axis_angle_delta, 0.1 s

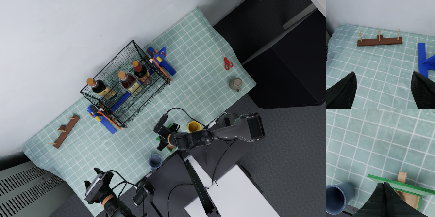R 183 24 186, 24 29 -93, 28 -93 -22, 0. L 239 357 300, 79 25 -56, 27 -96 -5, 58. Camera 252 -44 1085, 3 -2 -100, -63 -78 0

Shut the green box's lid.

right position: 2.8 1.3 -3.4; rotation: 0.40 0.87 -0.30 7.7
left position: 0.0 0.0 0.0; rotation: -0.67 0.73 0.16 0.1; gripper: 6.0
